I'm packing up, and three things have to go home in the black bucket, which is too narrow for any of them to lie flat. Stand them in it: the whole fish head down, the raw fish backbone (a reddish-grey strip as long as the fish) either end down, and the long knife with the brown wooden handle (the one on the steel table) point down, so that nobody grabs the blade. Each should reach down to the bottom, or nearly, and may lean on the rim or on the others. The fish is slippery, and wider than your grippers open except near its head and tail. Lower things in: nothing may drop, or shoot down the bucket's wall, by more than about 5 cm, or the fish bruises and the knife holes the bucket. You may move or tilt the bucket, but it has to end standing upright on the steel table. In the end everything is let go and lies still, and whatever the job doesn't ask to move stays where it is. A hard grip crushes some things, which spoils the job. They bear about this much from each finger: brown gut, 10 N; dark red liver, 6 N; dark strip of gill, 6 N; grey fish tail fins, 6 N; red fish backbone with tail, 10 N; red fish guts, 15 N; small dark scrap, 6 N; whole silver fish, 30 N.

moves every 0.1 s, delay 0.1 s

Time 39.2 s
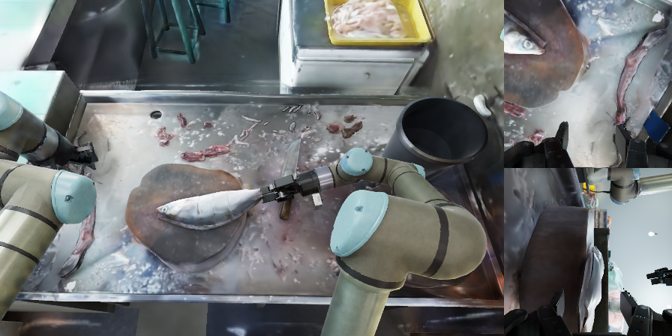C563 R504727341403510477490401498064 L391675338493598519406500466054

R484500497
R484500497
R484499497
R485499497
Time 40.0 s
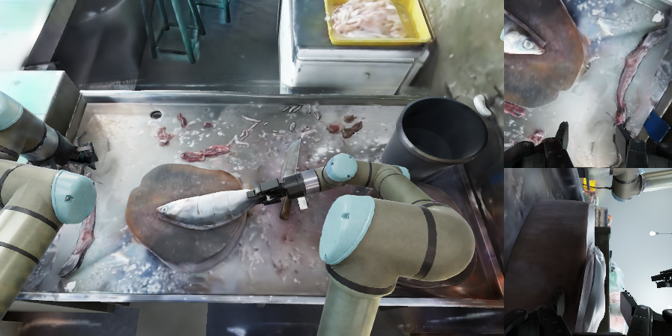C563 R494728339403510477490401498048 L391675338493598519406500466054

R501498500500500500460
R501498501500500500467
R501499501501500500467
R499493501501500500468
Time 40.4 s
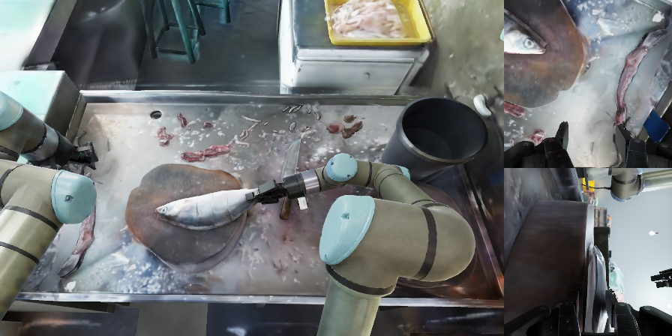C563 R494728339403510477490401498032 L391675338493598519406500466054

R498488500
R496478499
R494473498
R493468498499500500470
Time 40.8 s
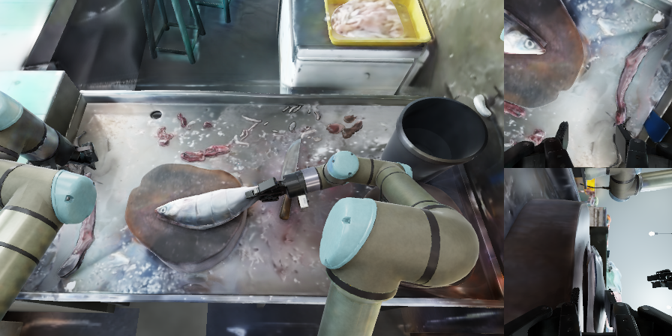C563 R494721339403510477490401497028 L391675338493598519406500466054

R493468498499500500472
R493469499500500500473
R493471499500500500473
R495478500
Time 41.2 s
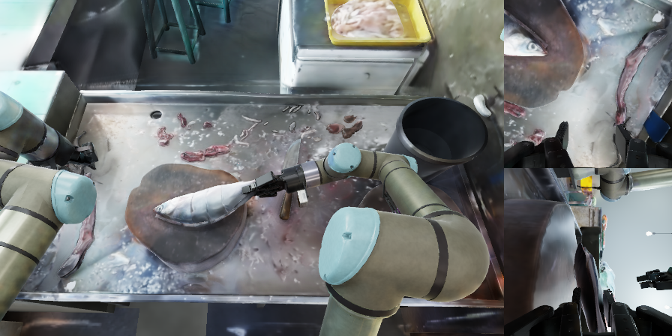C563 R491710338403510477490401497027 L391675338493598519406500466054

R496484499
R498492500
R498495500
hold
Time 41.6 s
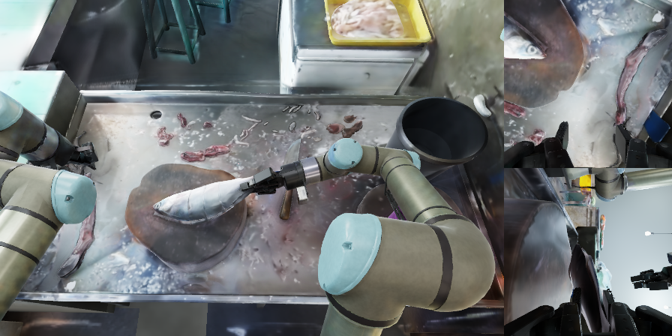C563 R491707338403510477490401498026 L391675338493598519406500466054

hold
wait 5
R499494500500500498490
R497487499501500496490
R495477498502499494490
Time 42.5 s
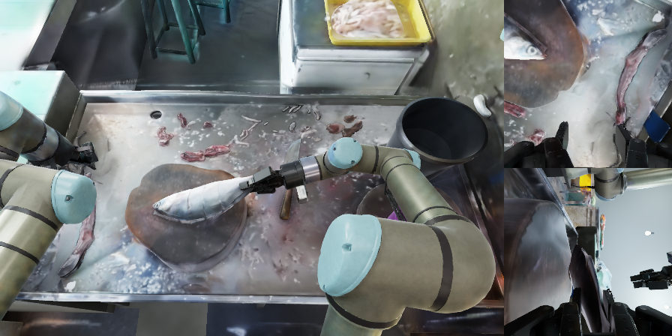C563 R490704338403512477488401497026 L391675338493598519406500466054

R494472497502499492490
R494462497502499490490
R494456496502500488490
R498447494502501487490
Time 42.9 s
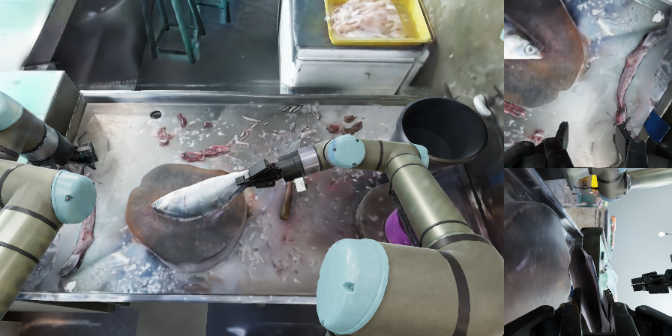C563 R488691337406524477476403494026 L391674338493598519406500466054

R501442492502503486490
R507437491502505486490
R510435490502506486490
R522438493501510487490 L509501500
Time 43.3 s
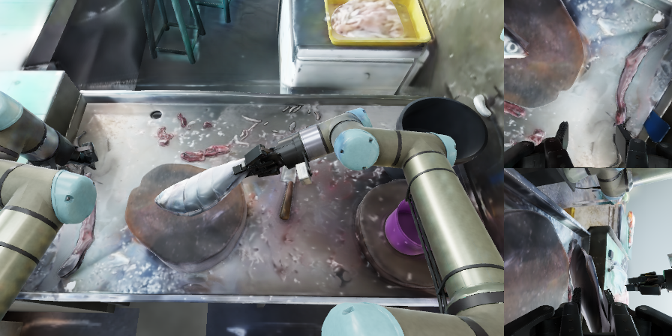C563 R490669334411541482459409493026 L391674338493598519406500466054

R531440497501513488490 L518503499500502500500
R546453504501518491490 L533505499500504500500
R554462507500520493490 L541507498500506500500
R564474512499523495490 L557508498499507500500
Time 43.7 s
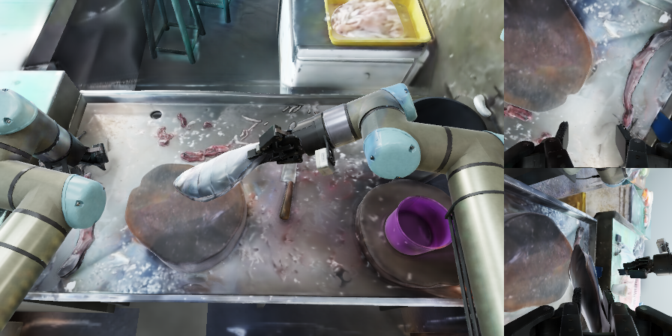C563 R504650335415553501447415501026 L402676339494598520405500470054

R565478513499523497490 L565510497499508501500
R567483515499524497490 L574512497499509501500
R567482514499523498490 L576512498499509500500
R567483513499524497490 L578514497498509500500
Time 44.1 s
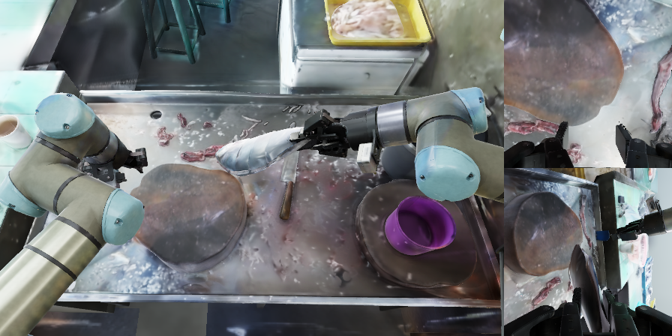C563 R528643340421556525447417518026 L427680338496598519402500480054

R568484512499524498490 L579512498498509500500
R566486509499525498490 L579512498499510500500
R566487507499524498490 L579511499499510500500
R563489502499524498490 L579512498499510500500
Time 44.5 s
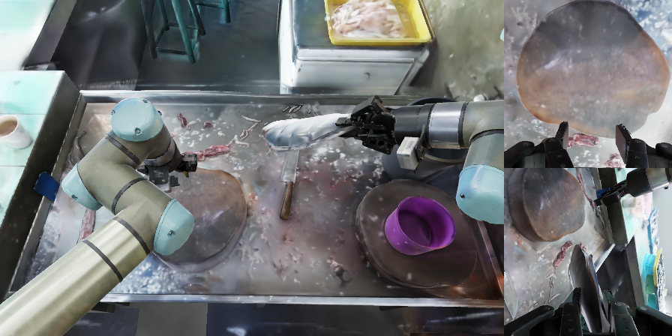C563 R552637345434559546453419535026 L456684339498598517400500493054

R563491500499524498490 L579512498499509500500
R560493496500525499490 L578513497499509500500
R559494495500525499490 L579512498499510500500
R556497491500525499490 L579512498499510500500
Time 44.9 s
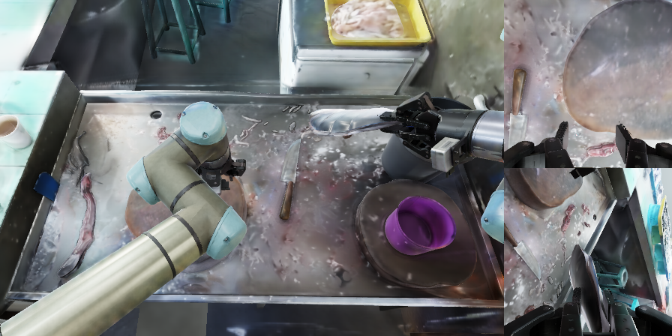C563 R576633344455560566466420550026 L489689339500599516400499506054

R556498489499525500490 L579512498499510500500
R554501485500525500490 L575521498499509500500
R553501484500525500490 L572530499498508500500
R552502482500524500490 L558549501499506500500
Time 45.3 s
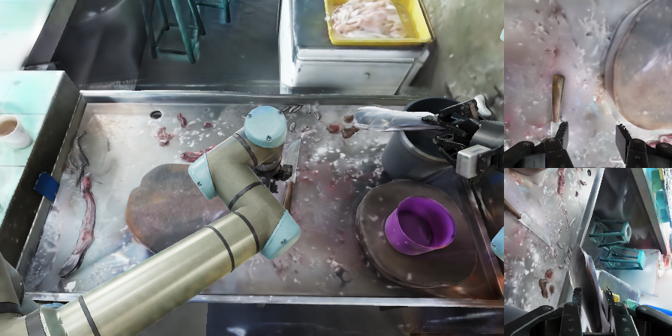C563 R593633340475560576481420557026 L513696339502599515401500516054

R552501483500524500490 L546560502499504500500
R550501483500523500490 L529572503
R547501484500523500490 L520574504
R542501486500520500490 L511568504
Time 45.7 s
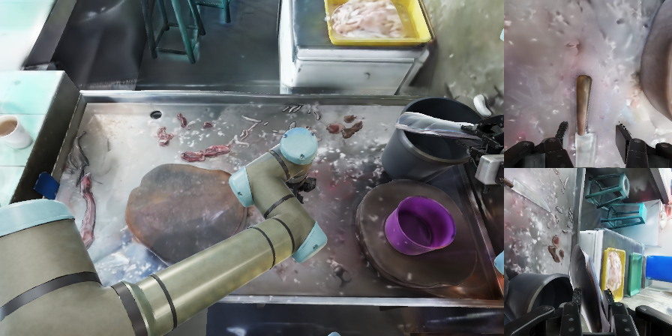C563 R613633334500561580501420561026 L527722341503599514402500520054

R537502488500517500490 L507560504
R530501490500513499490 L504548505
R526501491500512500490 L502542505
R519501494500509500490 L500531504
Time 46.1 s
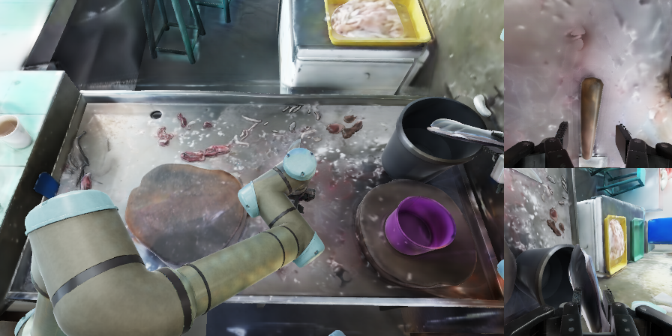C563 R623634331513561578510420560026 L529738343503599514402500520054

R514501495500507500490 L499524503
R507502498 L499513501
R504502499 L498506500
L498502500
